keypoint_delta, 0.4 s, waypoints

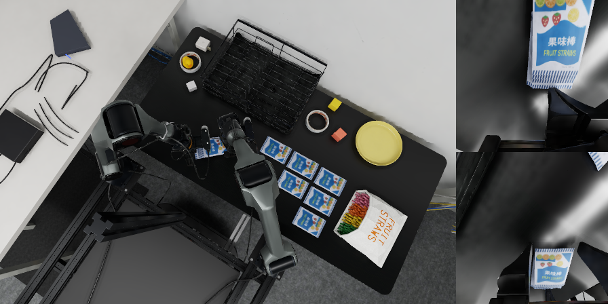R 0 1057 265, 0 100 -2, 17 -2 -99, 84. L -148 1063 236, 8 100 2, 16 0 -99, 0. Camera 1081, 0 98 21, 100 0 0

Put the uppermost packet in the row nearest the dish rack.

R500504498498500506500501497 L502502501500500500500500500
